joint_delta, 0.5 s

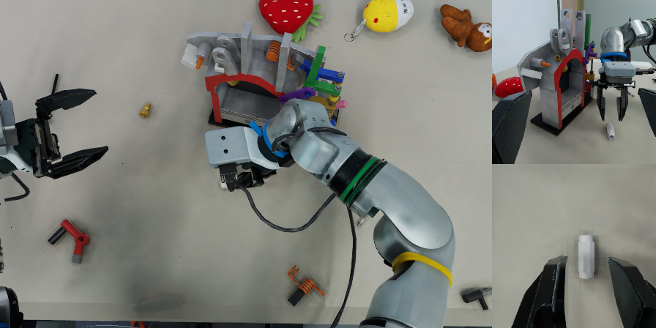R joints -80 -37 67 16 26 30 68, 302 -27 45, -10 49 -86, 98 20 0, 33. L joints -26 52 11 22 -49 4 -79, 326 156 181, 32 -94 12, -95 -32 1, 81. Camera 80 -42 663, 36 0 -93, 0 -100 0

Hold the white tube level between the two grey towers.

R526534514527486484467499 L500500500500500500500501
